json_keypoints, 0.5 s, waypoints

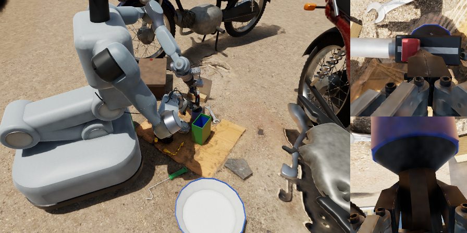R 508 104 120, 79 26 -56, -28 96 4, 33. L 498 107 202, 40 1 -92, -41 -89 -19, 0. Camera -20 -871 1109, 24 66 -71, 94 -35 0
{"right": {"points": [413.4, 72.7, 186.7, 515.5, 78.5, 118.6, 500.5, 129.1, 120.9]}, "left": {"points": [449.4, 105.3, 311.8, 493.6, 97.8, 200.1, 501.8, 115.6, 203.9]}}

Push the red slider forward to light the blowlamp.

{"right": {"points": [413.4, 73.6, 187.5, 510.6, 95.1, 119.7, 504.9, 114.3, 120.6]}, "left": {"points": [457.6, 119.5, 313.8, 502.5, 113.0, 202.2, 510.6, 130.9, 206.2]}}
